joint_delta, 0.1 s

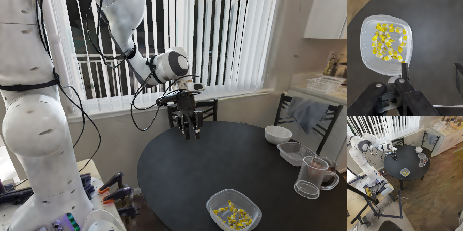R joints 0 1 8 -138 -32 128 25, 456 -22 282, -6 -43 -90, -12 90 -42, 51. Camera 38 -508 652, 52 76 -40, 83 -56 0

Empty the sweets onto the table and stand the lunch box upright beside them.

R486626457508327602649499
